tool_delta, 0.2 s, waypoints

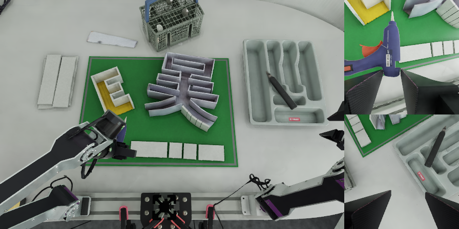R 485 701 226, -28 94 19, 58 0 81, 63. L -168 743 164, 12 98 18, 98 -8 -20, 29. Camera 861, 1 94 35, 100 -1 0

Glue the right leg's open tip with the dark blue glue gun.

R500500500499499501501 L494470504499500497471
